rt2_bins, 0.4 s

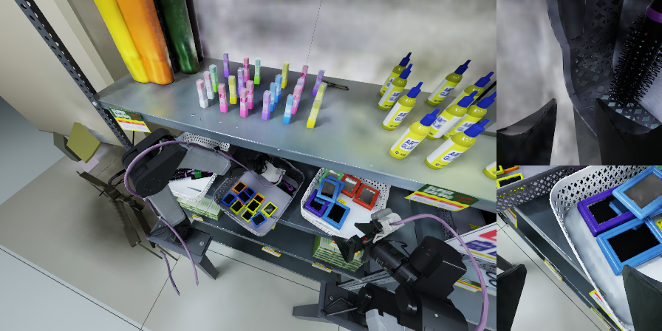R 162 -208 142, 66 67 -34, 71 -71 0, 87. L 393 136 87, 74 -34 -58, -59 10 -80, 33. Camera -120 1 700, 58 22 -79, 35 -94 0

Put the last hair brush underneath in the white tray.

0 128 128 128 128 128 128 0 102 99 99 142 155 104 161
